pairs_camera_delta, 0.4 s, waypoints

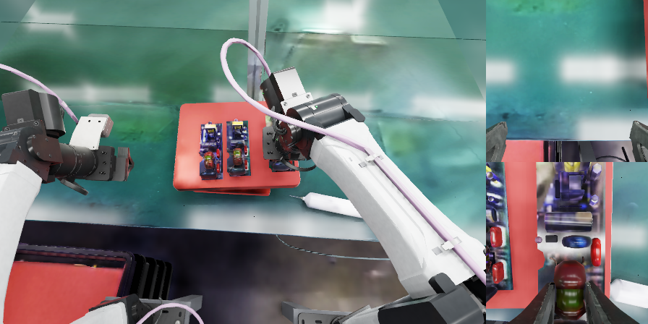R 91 -31 571, 1 8 100, 100 -3 -1, 21. L -300 4 552, 2 5 100, 100 4 -2, 89. Camera 696, 0 -44 -90

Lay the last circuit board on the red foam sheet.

R: position x=-19 y=-12 z=-5 rotation rx=+2.6 ry=-1.1 rz=-0.4 grip=-14 | L: position x=+0 y=+0 z=+0 rotation rx=+0.0 ry=-0.1 rz=-0.1 grip=+1
